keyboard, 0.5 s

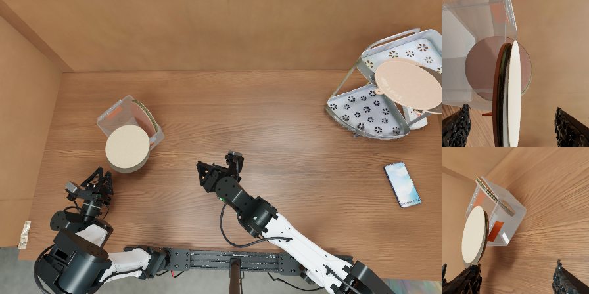R -89 747 146, -60 46 66, 62 78 2, 52. L -454 806 139, 19 9 98, 7 -99 8, 61. Camera 945, -6 96 27, 100 6 0

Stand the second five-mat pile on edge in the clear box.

R> f6 w1 k1 l1 x1
